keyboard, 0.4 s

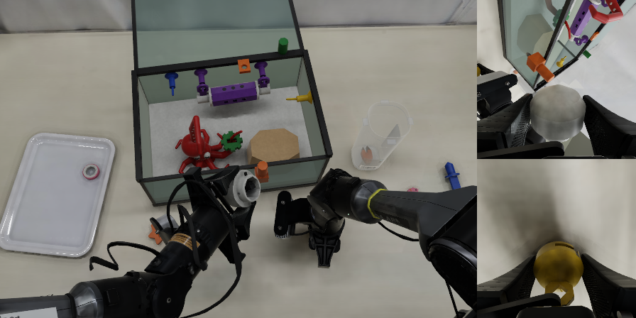R 152 835 214, 9 100 0, 14 -1 99, 51. L -10 641 231, 48 41 77, -38 -69 61, 58. Camera 852, -1 92 40, 100 1 0

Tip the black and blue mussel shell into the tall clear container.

R> r2 w1 z17 L> x41
